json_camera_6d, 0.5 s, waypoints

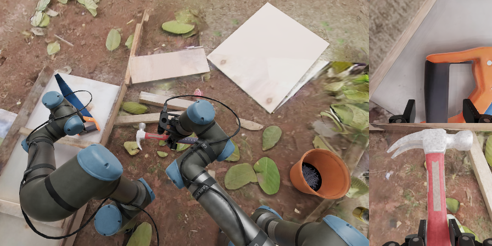R -70 62 860, -41 30 86, 11 -92 37, 29. L -545 21 1098, -5 38 93, -38 -86 33, 59. Camera 1135, 0 -38 -93
{"right": {"position": [-0.070, 0.062, 0.860], "rotation": [-0.903, -0.253, -0.348, 0.114, -0.921, 0.374], "gripper": 0.029}, "left": {"position": [-0.545, 0.021, 1.098], "rotation": [-0.924, 0.335, -0.187, -0.380, -0.864, 0.331], "gripper": 0.059}}

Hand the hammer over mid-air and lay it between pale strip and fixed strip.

{"right": {"position": [-0.070, 0.062, 0.860], "rotation": [-0.902, -0.253, -0.350, 0.114, -0.921, 0.372], "gripper": 0.000}, "left": {"position": [-0.485, -0.008, 1.062], "rotation": [-0.953, 0.289, -0.088, -0.301, -0.889, 0.346], "gripper": 0.059}}
